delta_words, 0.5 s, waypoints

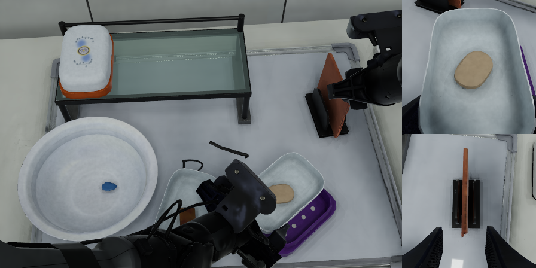R 230 566 422, -9 86 50, 99 0 17, 35. L 82 652 269, 56 64 53, 65 6 -76, 77. Camera 729, -1 85 52, 100 1 0

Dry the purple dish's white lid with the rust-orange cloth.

R right 0 open 1 L left 137 up 48 away 32 tipaway 18 cw 4 tipleft 13 close 11
